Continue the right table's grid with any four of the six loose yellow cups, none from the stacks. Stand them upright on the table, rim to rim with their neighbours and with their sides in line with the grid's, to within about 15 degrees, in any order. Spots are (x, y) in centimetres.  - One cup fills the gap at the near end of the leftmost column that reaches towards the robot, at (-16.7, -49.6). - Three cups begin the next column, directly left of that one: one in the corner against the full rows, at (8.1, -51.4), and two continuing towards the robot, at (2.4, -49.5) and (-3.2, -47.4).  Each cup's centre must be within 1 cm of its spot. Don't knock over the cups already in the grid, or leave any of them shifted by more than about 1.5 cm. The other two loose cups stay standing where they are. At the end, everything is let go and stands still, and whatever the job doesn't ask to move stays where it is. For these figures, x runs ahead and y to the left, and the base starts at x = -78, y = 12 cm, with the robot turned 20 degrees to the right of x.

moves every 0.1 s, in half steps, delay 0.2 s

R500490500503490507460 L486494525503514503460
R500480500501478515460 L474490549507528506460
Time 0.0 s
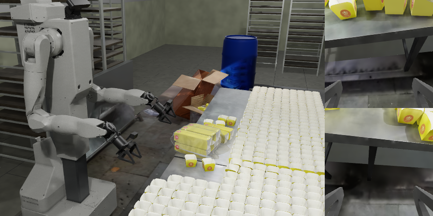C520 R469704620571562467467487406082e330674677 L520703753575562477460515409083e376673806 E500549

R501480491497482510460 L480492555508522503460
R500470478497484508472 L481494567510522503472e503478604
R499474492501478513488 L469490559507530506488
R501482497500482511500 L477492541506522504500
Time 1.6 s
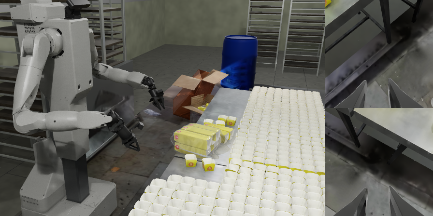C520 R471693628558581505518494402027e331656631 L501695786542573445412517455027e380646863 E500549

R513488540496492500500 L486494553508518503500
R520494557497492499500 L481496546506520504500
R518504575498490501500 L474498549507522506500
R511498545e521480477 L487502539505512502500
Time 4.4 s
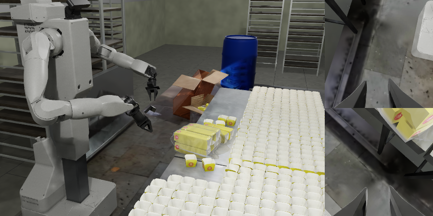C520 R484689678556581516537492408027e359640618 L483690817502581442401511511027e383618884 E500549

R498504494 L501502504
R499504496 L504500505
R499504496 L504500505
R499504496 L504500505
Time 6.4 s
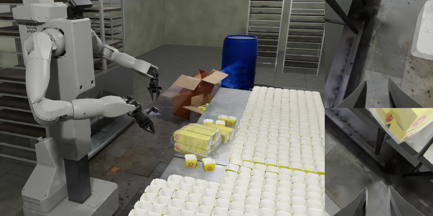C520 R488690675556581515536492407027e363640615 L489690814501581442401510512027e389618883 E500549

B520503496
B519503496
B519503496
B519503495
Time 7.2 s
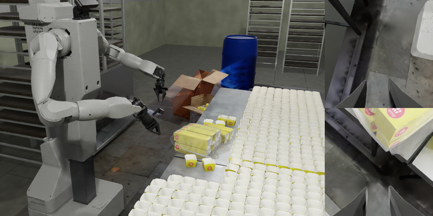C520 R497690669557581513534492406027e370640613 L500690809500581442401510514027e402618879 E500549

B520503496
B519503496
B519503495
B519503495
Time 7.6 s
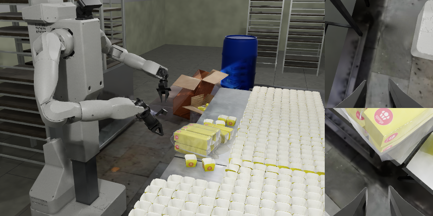C520 R501690666557581513533492406027e374640611 L506690806500581442402510515027e408618877 E500549

B519503495
B520503495
B520503496
B520503496
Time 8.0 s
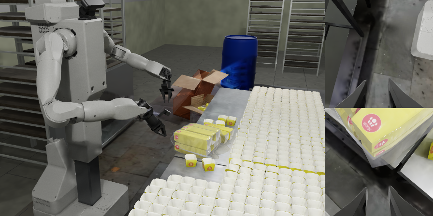C520 R505690664557581512533492406027e377640609 L510690803499581442402510516027e414618875 E500549

B520503496
B519503496
B519503495
B519502495
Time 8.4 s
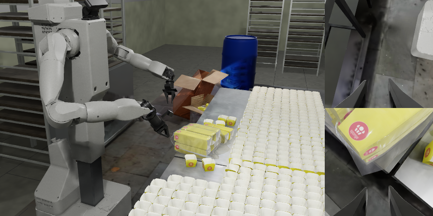C520 R509690661557581512532492406027e380640608 L516690801499581442402510516027e420618874 E500549

B519502495
B520502495
B520503496
B520503496
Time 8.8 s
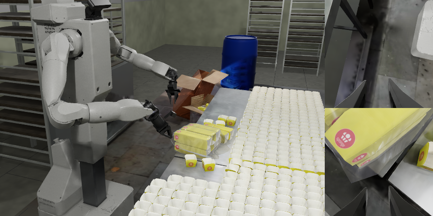C520 R513690658557581511531492405027e384640606 L522690797498581442402510518027e427618871 E500549

B520503496
B519503495
B519503495
B519503496
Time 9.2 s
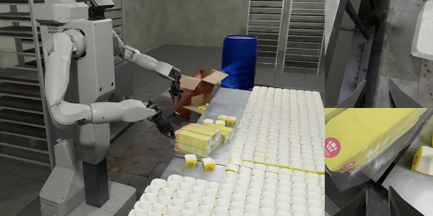C520 R517690655557581511530492405027e388640604 L527690795498581442402510518027e432618869 E500549

B519503496
B520503496
B520502495
B520502495
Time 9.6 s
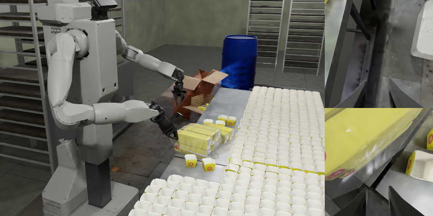C520 R521690652557581510529492405027e391640603 L532690792497581442402510519027e438618867 E500549

B519502495
B519502495
B519502496
B519503496
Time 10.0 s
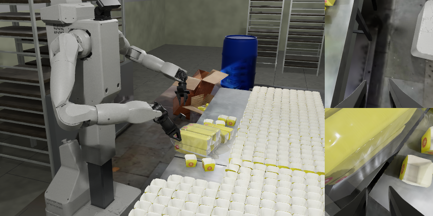C520 R525690649557581510528492404027e394640601 L537690789496581442403510520027e444618865 E500549

B520503496
B520502495
B520502495
B520502495
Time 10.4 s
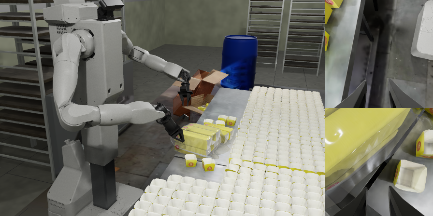C520 R529690646557581509527492404027e398640599 L543690785496581442403510521027e451618863 E500549

B519502496
B519502496
B519502496
B519502496
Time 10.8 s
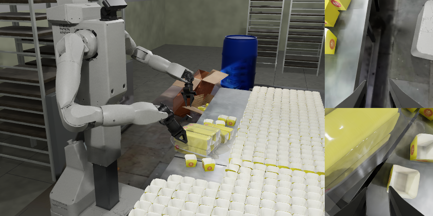C520 R533690643558581509526492404027e401640598 L548690782495581442403510522027e456618861 E500549

B520502495
B520502495
B520502495
B520502495
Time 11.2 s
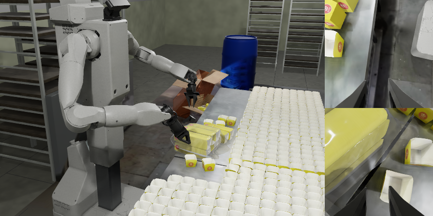C520 R537690640558581508525492404027e405640596 L553690779495581442403510523027e462618858 E500549

B519502495
B519501496
B519501496
B520501496
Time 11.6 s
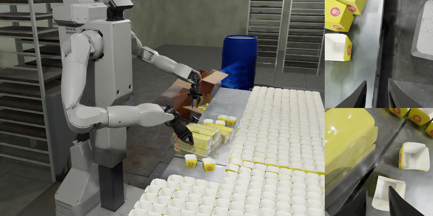C520 R541690637558581507524492403027e408640594 L558690776494581442403510524027e468618856 E500549

B520501495
B520501495
B520501496
B520501496
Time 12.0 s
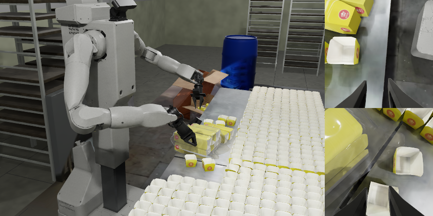C520 R545690634558581507523492403027e412640592 L564690772494581442404510525027e475618853 E500549

B520501496
B519501495
B519501495
B519501495
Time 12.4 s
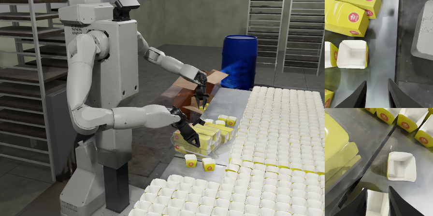C520 R548690631558581506523492403027e415640590 L568690770493581442404510526027e480618851 E500549

B520501495
B520501496
B515500497
B510500498
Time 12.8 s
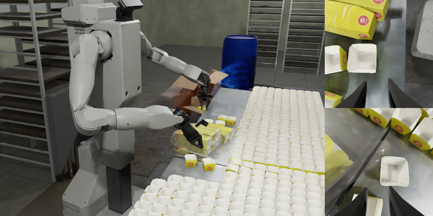C520 R552690628558581506522492403027e418640589 L573690766492581442404510527027e485618849 E500549

B505499499
hold
hold
hold
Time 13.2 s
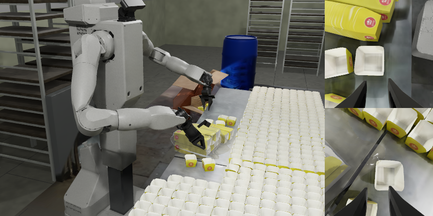C520 R554690627558581506521492403027e420640588 L576690765492581442404510527027e488618847 E500549

R513518502500502500500 L494518485500504500500
R524536505 L485534470
R531550505500506500500 L479544461501506502500
R532548518e540502509 L488538460
R529546518e539494503 L499540466
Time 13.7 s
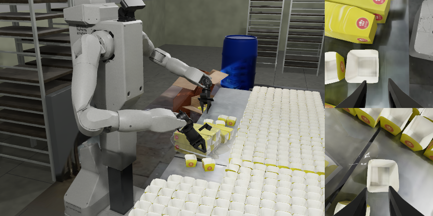C520 R557698624558582502518490402027e423641589 L571698760488582443405508531027e489621845 E500549

R524546505 L500548472499502498500
R529524486 L503540482
R518522494 L507526484
R510518506 L509512492
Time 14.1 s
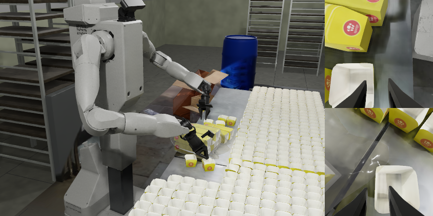C520 R560706625558582502517491402027e427641590 L569706755487582444405507532027e490625843 E500549

R506514510e518488494 L508508493
R504506507500502500473e516486491 L501506497500500500473
R507496496500502500473 L498504497500500500473
R510488494499500498487 L502500499500500500486
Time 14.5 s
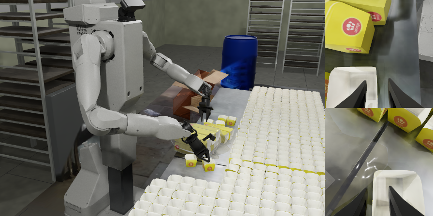C520 R560710628557582503518492402006e429641591 L571708754488582443405508531007e491627841 E500549

R506494499
hold
hold
R503488501 L499490498
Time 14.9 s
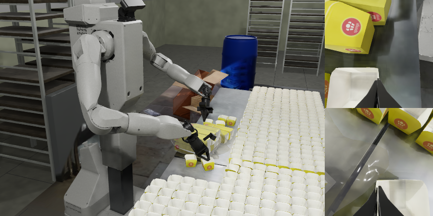C520 R561708627557582503518491402001e430640590 L571708754488582443405508531000e491627841 E500549

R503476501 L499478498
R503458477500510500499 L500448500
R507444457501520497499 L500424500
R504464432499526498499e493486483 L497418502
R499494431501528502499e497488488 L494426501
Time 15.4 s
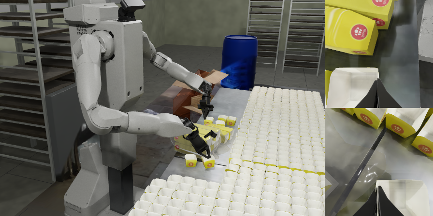C520 R563701624559581500511491401001e430639589 L573699754490581443405509530000e491624843 E500549

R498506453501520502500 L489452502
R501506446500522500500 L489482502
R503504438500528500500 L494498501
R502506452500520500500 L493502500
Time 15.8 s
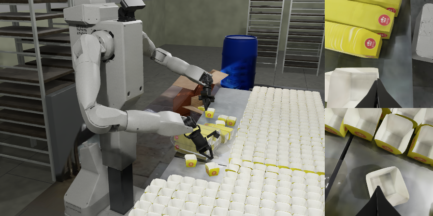C520 R564699612558581490495492400000e430638588 L573688754490582443405510531000e491619846 E500549

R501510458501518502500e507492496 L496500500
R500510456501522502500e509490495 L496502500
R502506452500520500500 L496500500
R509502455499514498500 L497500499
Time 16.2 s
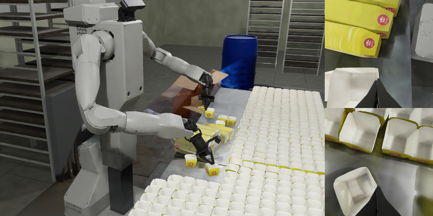C520 R563702600553582480477491403000e429638588 L573688755490582443405510531000e491619846 E500549

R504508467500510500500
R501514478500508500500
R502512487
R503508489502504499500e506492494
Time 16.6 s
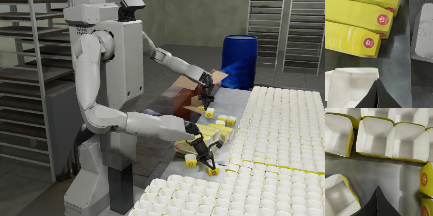C520 R563702593552582476471490405000e430637588 L572688755490582443405510531000e491619846 E500549

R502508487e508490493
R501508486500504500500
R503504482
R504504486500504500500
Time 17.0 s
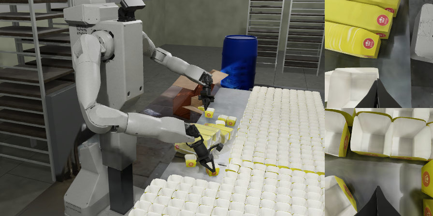C520 R563705592552582476469492405000e431637588 L572688754490582443405509531000e491618846 E500549

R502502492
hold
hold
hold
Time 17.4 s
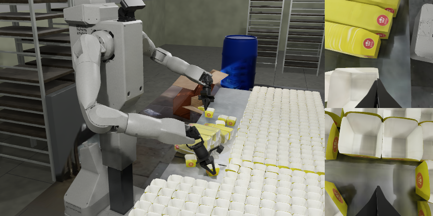C520 R563706589551582474467491406000e430636587 L572688755490582443405509531000e491618846 E500549

R495472512500490500527
R491444524500478500527
R488438539499466498521
R479448528497464499500
R473472532498464501500
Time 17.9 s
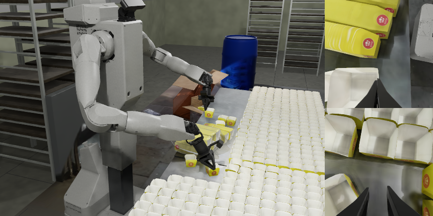C520 R564697596556581483481493402025e429633584 L572688755490582443405509531000e491618846 E500549

R470482541498464501500
R471492545498466501500e486458469
R475496540498470501500e493460472
R486492527497476499500
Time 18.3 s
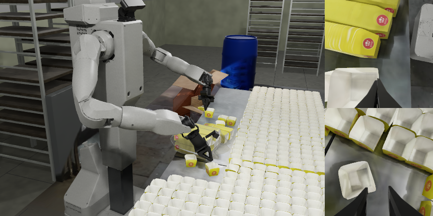C520 R557695606557582499509493401025e425626577 L572688755490582443405509531000e491618846 E500549

R500482504498488497500
R498490508499490498500
R491500517499488498500
R487504521500488500500
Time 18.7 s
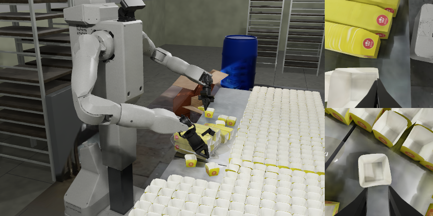C520 R557692608558581503517491402025e424622575 L572688755490582443405509531000e491618846 E500549

R487504517500490500500e502478487
R489502513500490500500e505476488
R497492511500490500500
R501486506499492498500
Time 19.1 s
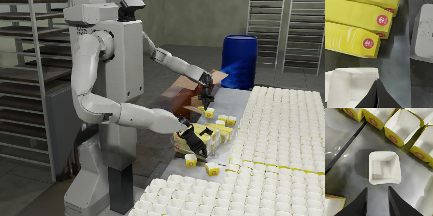C520 R553696613556582508526492404025e424620573 L572688755490582443405509531000e491618846 E500549

R498494508499494498500
R494502506
R494504501
R494504501
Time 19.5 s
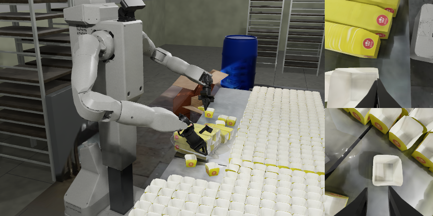C520 R555692613558581510529491405025e425617572 L572688755490582443405509531000e491618846 E500549

R497504502
R497504502
R497502502
R497504502
R497502502
R498502501
R497504502
R497504502
hold
R498504501
R498504501
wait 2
R514516508
R528530516
R535540516498502501500
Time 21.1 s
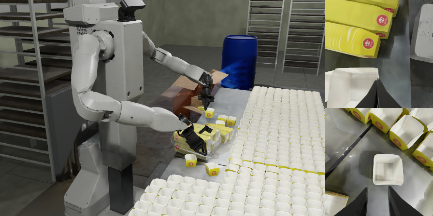C520 R555694612558581509528491405025e427619574 L572688754490582443405509531000e491618846 E500549

R541540530
R535544524502500499500
R528548512
R516544504
